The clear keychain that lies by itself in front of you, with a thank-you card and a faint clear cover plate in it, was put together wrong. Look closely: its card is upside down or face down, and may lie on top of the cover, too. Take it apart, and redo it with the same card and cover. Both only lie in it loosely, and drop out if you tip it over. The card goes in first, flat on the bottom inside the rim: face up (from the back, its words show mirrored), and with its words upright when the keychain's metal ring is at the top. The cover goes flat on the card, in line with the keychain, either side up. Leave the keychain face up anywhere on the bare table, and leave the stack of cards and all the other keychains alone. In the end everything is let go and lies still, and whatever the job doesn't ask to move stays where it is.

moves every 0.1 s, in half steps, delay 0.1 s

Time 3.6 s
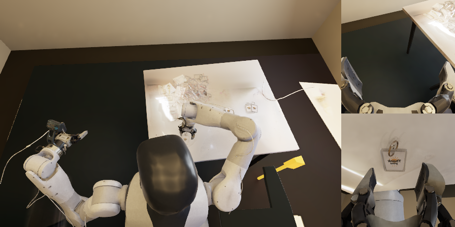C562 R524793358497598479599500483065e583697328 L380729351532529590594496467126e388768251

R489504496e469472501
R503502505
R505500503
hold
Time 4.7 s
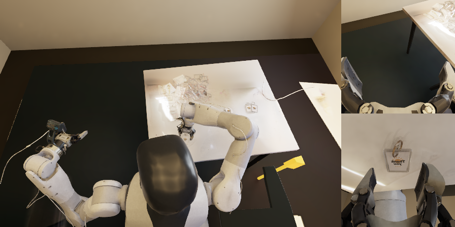C562 R522794357495597477598501481065e579694329 L380729351532529590594496467126e388768251

R506512499
R503512497
R499512496e476488502
R499514496e469484501
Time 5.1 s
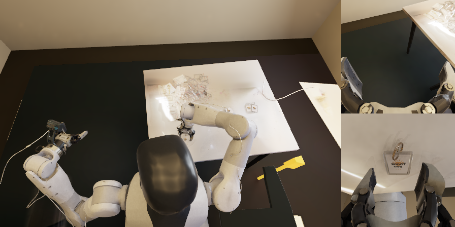C562 R522797357495597477598501481065e575692329 L380729351532529590594496467126e388768251

R504512501
R502512500
R500512498
R500512498e474490502
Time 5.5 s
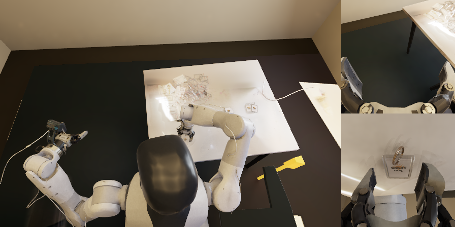C562 R522799357496597478598500482065e572690329 L380729351532529590594496467126e388768251

R500510500e469486501
R505506505
R503504503
R500506502
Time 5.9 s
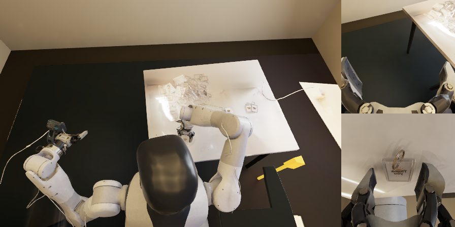C562 R522800356495597477598500481065e569688329 L380729351532529590594496467126e388768251

R500500500
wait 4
R500500500500500500488
R500498500500500500488
R500498500500500500473
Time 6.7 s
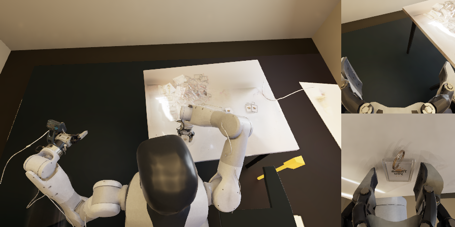C562 R522800357496597478598500481058e568688329 L380729351532529590594496467126e388768251

R500500500500500500479e485490497
R500500498500500500488e481488496
R502502500500500500491
R505486503510498498491
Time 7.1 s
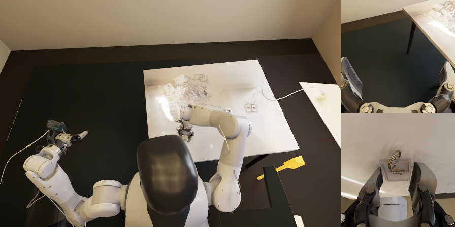C562 R522800357495597478598500481043e567686328 L380729351532529590594496467126e388768251

R508470506522496497491
R520466516530488497490
R534474523532482497490e516454461
R543482525532480497490e522462464
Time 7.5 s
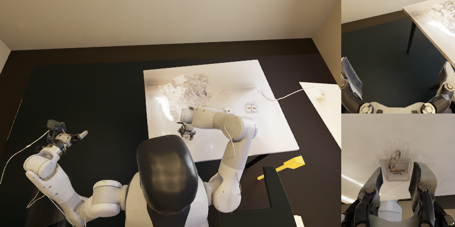C562 R525796360499600495599500488043e571681323 L380729351532529590594496467126e388768251

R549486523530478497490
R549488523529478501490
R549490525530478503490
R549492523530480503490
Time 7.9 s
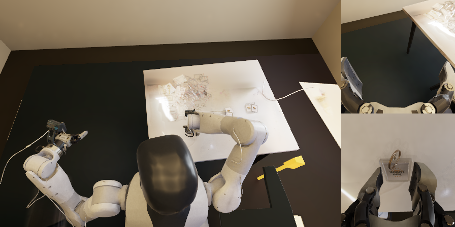C562 R535793366499598519600500506043e577676316 L380729351532529590594496467126e388768251

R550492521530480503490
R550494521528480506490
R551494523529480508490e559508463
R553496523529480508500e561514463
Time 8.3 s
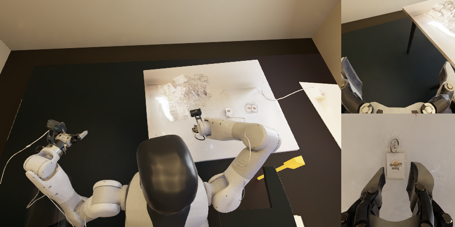C562 R544791373490591541597500523034e587675310 L380729351532529590594496467126e388768251

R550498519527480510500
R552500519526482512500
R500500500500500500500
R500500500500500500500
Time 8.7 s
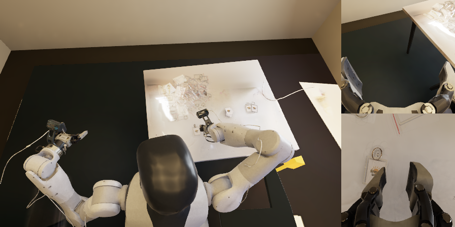C562 R552790378479581554593500536032e598678304 L380729351532529590594496467126e388768251

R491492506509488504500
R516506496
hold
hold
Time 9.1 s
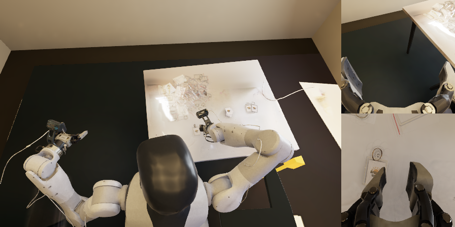C562 R551790378477580556592499539032e597678304 L380729351532529590594496467126e388768251

R497498495486504495506
R492496492473508492506
R485488499471506488509
R483490498468506487506
R481494496466508487508
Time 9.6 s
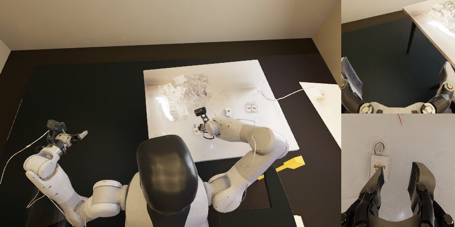C562 R550790376486591540594500534041e591675307 L380729351532529590594496467126e388768251

R481496496466508487506
R481502498467508489508e456510541
R479508497465508490506e459520545
R478516495465508492509
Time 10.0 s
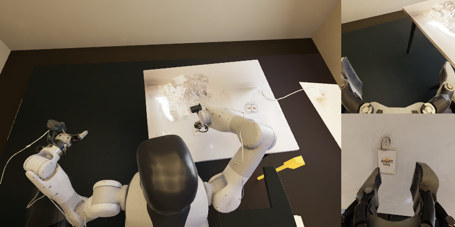C562 R546790374496599515596500528050e581675314 L380729351532529590594496467126e388768251

R476520495465508492506
R480526494465508492508
R483526498470506493506
R487520499478504495500
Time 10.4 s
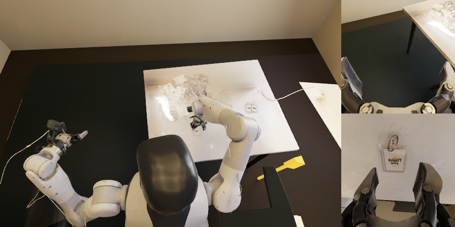C562 R543794372502599489598500522059e572682324 L380729351532529590594496467126e388768251

R490518500487504497500
R494516499492502500500
R498514499492502500500
R498514499492502500500
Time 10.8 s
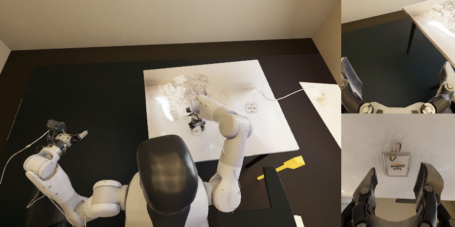C562 R542798372504598480598500519061e567687328 L380729351532529590594496467126e388768251

R496512499
R498510499
R498510500
R498508500
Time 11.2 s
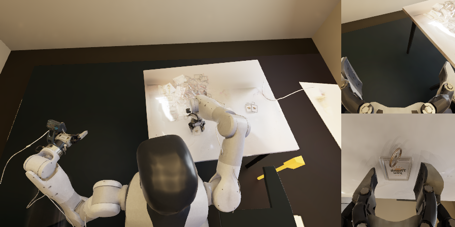C562 R542800371504597477598501519061e566690330 L380729351532529590594496467126e388768251

hold
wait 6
R498500499498498499491
R498498499498498499491
R498498499498500500475
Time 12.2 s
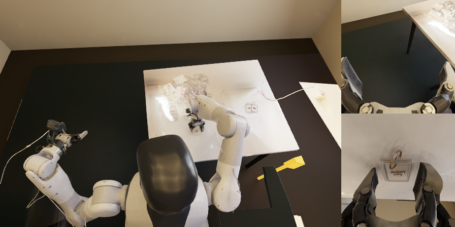C562 R542800372504597477598500519057e566690330 L380729351532529590594496467126e388768251

R500498498500500500480
R500498498500500500488
R500500500500500500491
R502484501511498504491
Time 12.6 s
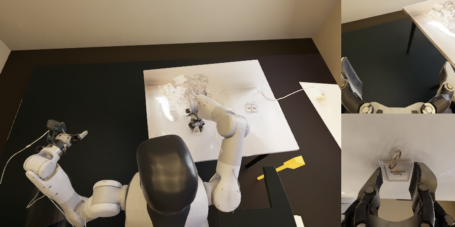C562 R541800371505597477598500519044e566689330 L380729351532529590594496467126e388768251

R503468505522498505491
R514466509530494507490
R523474511535488508490
R530480507533486509490
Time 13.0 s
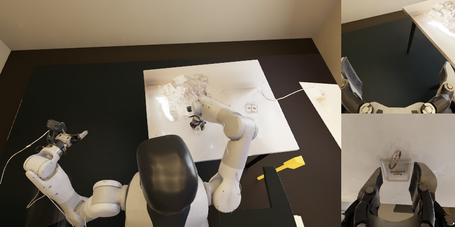C562 R543796374501600495597500523044e573683324 L380729351532529590594496467126e388768251

R531482509533486511490e571480452
R531486509534488513490e575490452
R529488508532488513490
R529490510532486513490
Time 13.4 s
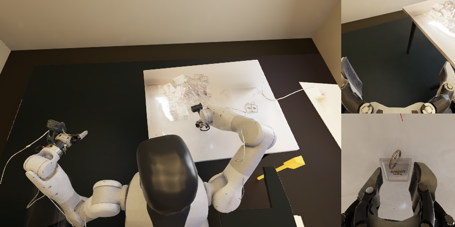C562 R550793378493598521594500533044e586679314 L380729351532529590594496467126e388768251

R531490511532486515490
R533492509530488515490
R533494509528488516490
R531496509529488518490e567534453
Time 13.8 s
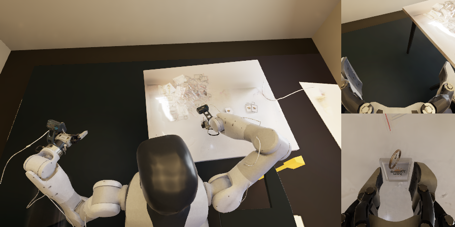C562 R556790381480588543590500543044e598681305 L380729351532529590594496467126e388768251

R533498509529488518490e565542454
R531498509529488520490
R529498510527490520490
R522502505515496511490
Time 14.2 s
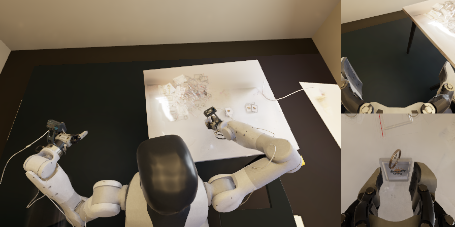C562 R561789384463573558585500553044e610688297 L380729351532529590594496467126e388768251

R520502506515496511490
R516496508520494516490
R522502505518496514490
R518502506517496512490
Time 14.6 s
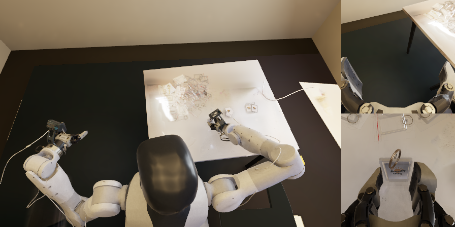C562 R565789386454560565582500557043e615695293 L380729351532529590594496467126e388768251

R516502507518496514490
R515504503518498516490
R513506501523498519490
R508506500526498523490
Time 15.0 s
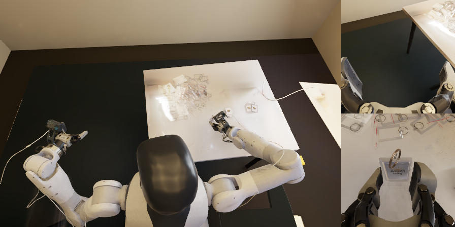C562 R567788387446544572580500560043e619703290 L380729351532529590594496467126e388768251

R506508501523502521490
R502506501521502518490
R502504500516500515490
R502504501513500511490e502534501
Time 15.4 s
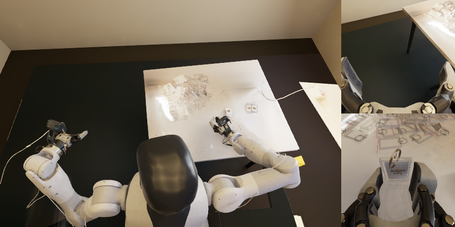C562 R567789387441523578580500560043e623716288 L380729351532529590594496467126e388768251

R502504500505500505490
R502504500
hold
hold
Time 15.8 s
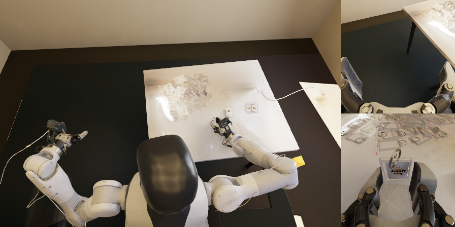C562 R568790387441517579580501560043e623719287 L380729351532529590594496467126e388768251

hold
hold
R488498495
R480496486
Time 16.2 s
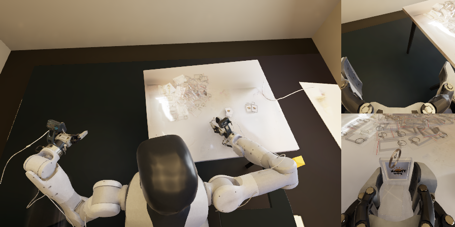C562 R568789387441518578580501560043e623719287 L380729351532529590594496467126e388768251

R463494472498500499490
R453494466495500497490
R443494460
R443500458
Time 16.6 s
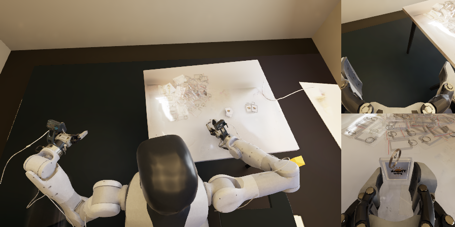C562 R560789382441520578580500560043e624720284 L380729351532529590594496467126e388768251

R452504464508500508490
R465504473516500515490
R486506485516502515490e495526522
R494508493513500511490e489506542
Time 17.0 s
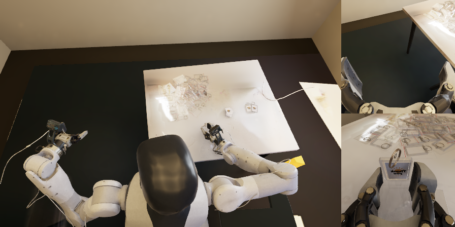C562 R552788376440509580580501560043e624724283 L380729351532529590594496467126e388768251

R500508498505500505490
R500508498
hold
hold
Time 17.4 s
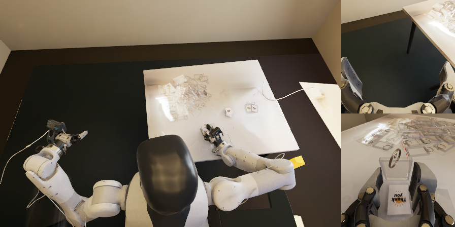C562 R552789375440505580580501560043e623725286 L380729351532529590594496467126e388768251

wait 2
R497488497497494497490
R495478495492488494490
R495476495487484489490
R493480496484478483490e500572397
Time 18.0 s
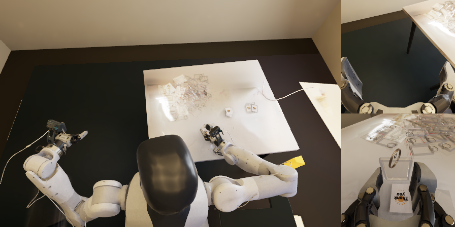C562 R550789373434513574575501566043e625728279 L380729351532529590594496467126e388768251

R496476501486478483490
R496480499485476481490
R494492491483476479490
R492496494486474477490
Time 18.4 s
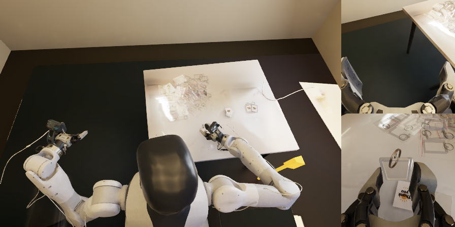C562 R548787371426532558562502578043e625735268 L380729351532529590594496467126e388768251

R492496494488474476490
R492498494486474475490
R492498492487474472490
R492498492489472472490
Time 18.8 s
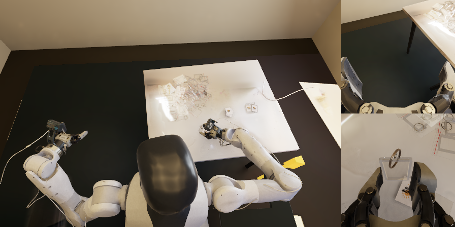C562 R547787369424552539546501589043e625727277 L380729351532529590594496467126e388768251

R492500492492472473490
R494502493491474471490
R494502491491474471490e481460552
R492502492495474470490e479462550
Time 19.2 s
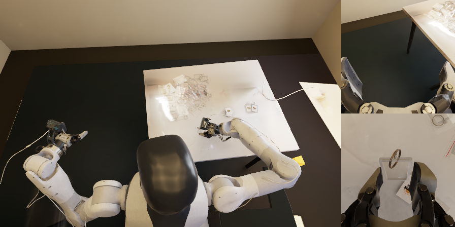C562 R545788367430569519528501596043e623717288 L380729351532529590594496467126e388768251

R489504490496474472490
R491506488495472470490
R492504492497472470490
R492504492499472471490
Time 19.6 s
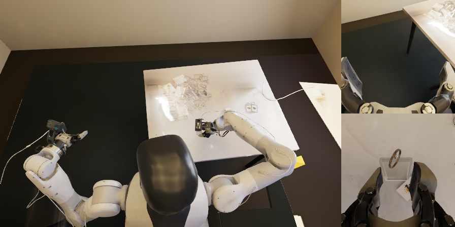C562 R543789364445583504509500600043e617708298 L380729351532529590594496467126e388768251

R491506490501474471490
R491510488501474469490
R489508486503472470490
R491508488503472470490
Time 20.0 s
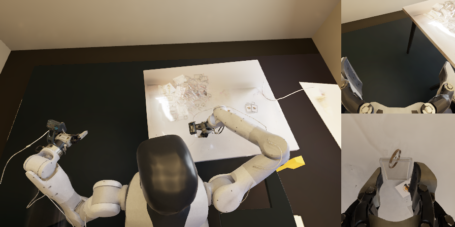C562 R542791362464593497490500599043e609700307 L380729351532529590594496467126e388768251

R490508486505472470490
R489508486506472472490
R489510488508472473490
R491512488510472473490
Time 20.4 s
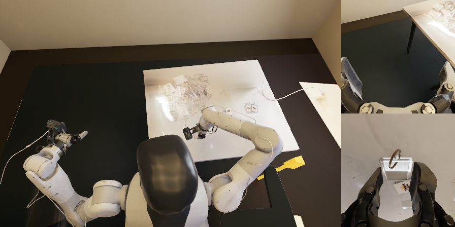C562 R540792360486599496470500595043e600693314 L380729351532529590594496467126e388768251

R490514486510472473490
R490514486512472473490
R491518488511476477490
R491518488508480482490
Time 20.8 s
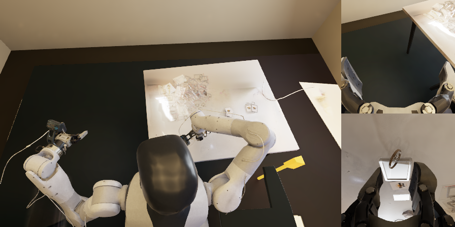C562 R539795358505600504452499588043e591689319 L380729351532529590594496467126e388768251

R493516489507484486490
R494512493506488490490
R496512493504492493490e473488508
R497514495504492493490e471488509
